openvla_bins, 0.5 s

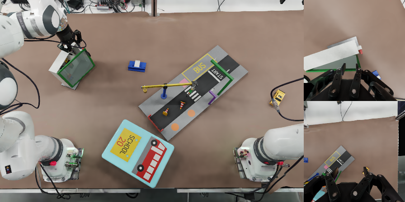R 600 -419 770, 2 32 95, 100 5 -4, 84. L -413 -284 994, 6 37 93, 65 -72 24, 36. Camera 1045, -1 -34 -94

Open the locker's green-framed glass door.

128 128 128 128 128 128 255 158 155 121 128 145 177 110
